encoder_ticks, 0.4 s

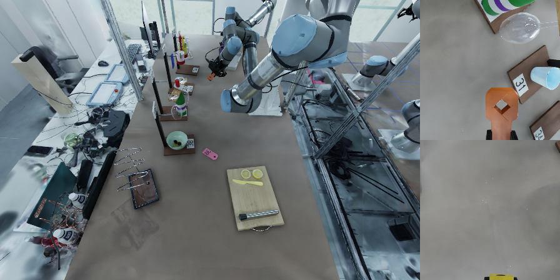R joints 44 -109 125 -48 127 -5, 302 -403 196, 2 36 -93, 96 -26 -8, 24. L joints -26 -155 -101 93 94 47, 401 16 274, 33 -40 -85, 74 -44 50, 22. Camera 403 1107 996, 1 -59 -80, -100 -4 2
2546,812,3471,1507,3498,1991,24,1749,286,903,3111,3119,2583,22

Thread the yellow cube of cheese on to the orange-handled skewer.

2448,1075,3541,1241,3445,2229,0,1749,286,903,3111,3119,2583,0
